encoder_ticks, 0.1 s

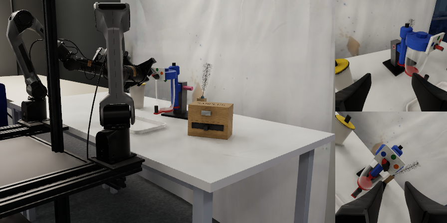R joints 51 92 -37 51 -55 -73, 329 -32 215, 94 32 -11, 30 -66 69, 35. L joints -10 74 -22 29 -36 -22, 344 196 203, 89 -37 -26, -39 -92 -1, 70. Camera -523 -1103 349, 65 73 -20, 75 -66 0
2634,3098,1632,2625,1421,1217,35,1937,2885,1796,2383,1642,1798,70

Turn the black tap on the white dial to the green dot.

2676,3164,1555,2727,1364,1072,35,1938,2891,1809,2381,1664,1799,70
